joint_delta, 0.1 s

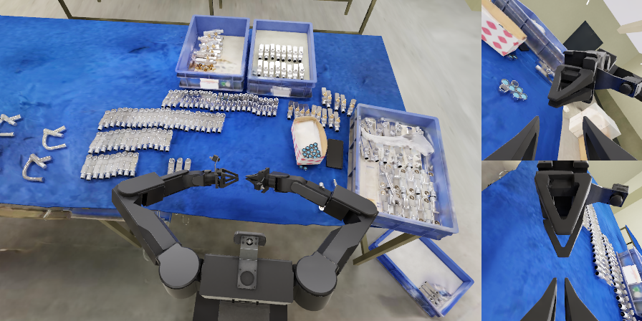R joints -69 38 82 -102 -23 21 2, 441 13 159, 25 91 -33, 71 5 70, 8. L joints 78 -46 -110 88 118 -45 -4, 433 69 167, 11 -99 -2, -71 -9 70, 44. Camera -111 19 1220, 52 3 -86, 7 -100 1

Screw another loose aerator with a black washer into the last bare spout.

R498497498487501501494499 L499501501502500499500501
